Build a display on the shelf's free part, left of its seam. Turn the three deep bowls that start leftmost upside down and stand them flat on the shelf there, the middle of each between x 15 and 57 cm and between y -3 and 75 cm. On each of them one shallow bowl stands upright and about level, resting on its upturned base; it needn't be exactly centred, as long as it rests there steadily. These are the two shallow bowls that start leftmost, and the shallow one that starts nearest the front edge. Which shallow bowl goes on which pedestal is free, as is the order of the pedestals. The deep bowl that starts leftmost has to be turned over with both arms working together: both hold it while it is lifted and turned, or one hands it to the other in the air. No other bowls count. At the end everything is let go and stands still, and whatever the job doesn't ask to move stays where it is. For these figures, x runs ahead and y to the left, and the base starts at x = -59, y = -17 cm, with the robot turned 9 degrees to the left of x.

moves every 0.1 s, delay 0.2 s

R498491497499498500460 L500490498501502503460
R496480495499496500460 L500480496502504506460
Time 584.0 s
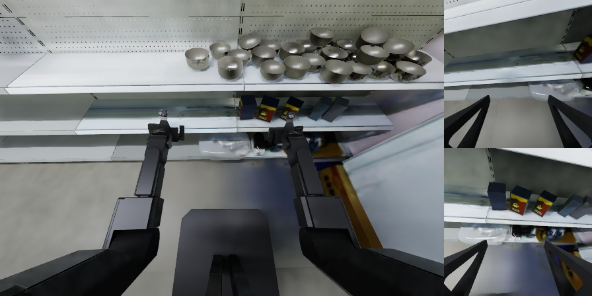C560 R568630351508555583599488498099e575606234 L434626351490552585599515503099e429606233

R495461492500494500460 L499462493504508511460
R495452487499492500462 L498453489505510514469
R495445485500491499478 L498446488507511515485
R496443485500492499493 L501444488507511515500
R495442485500491500500 L501444488506511516500
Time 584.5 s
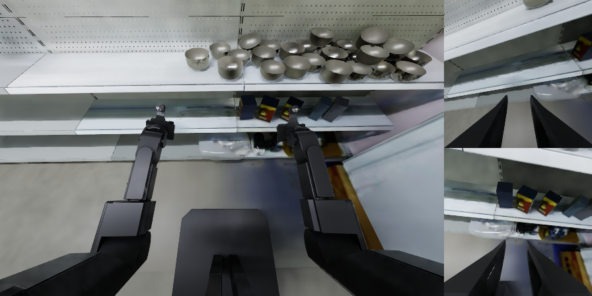C560 R565619346499562578599491508031e578605233 L433612348491547588596528495036e423604231

R494441487500491500500 L501444488506511516500
R496440488501492498500 L501444488507511516500
R494436491502491499500 L502443489507512516500
R493438489501491499500 L503441490507512515500
R496439489501492499500 L503439490508512515500
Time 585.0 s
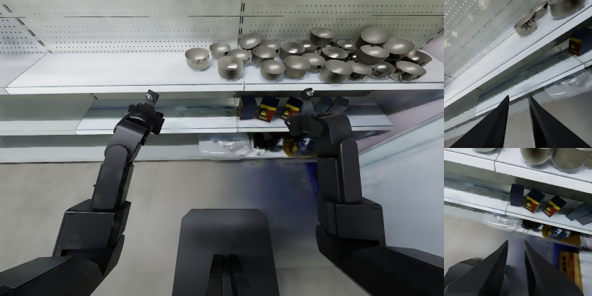C560 R561597337486569571597495524027e587601236 L433588343496539592583552482033e408597230

R494439488502492500500e538473529 L503441489508511515500
R495440489502492499500e574444531 L500442489507511515500
R494445485500489495500 L501441489507511515500
R494447484500489493500 L497440489508509516500
R488449484500490497500e551422529 L498441489508510515500
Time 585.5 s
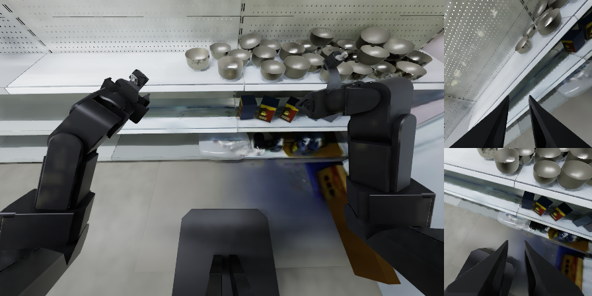C560 R558571330474572564593502536027e604587249 L435563337507531595563572472033e391584236

R490451483499490496500e541422524 L498443489508509515500
R496460486500492496500 L496453491507506513500
R495469491502494498500 L498464492506505510500
R494488493500496499500e507478504 L498482495503503505500
R499494497501498497500e506484501 L498490498
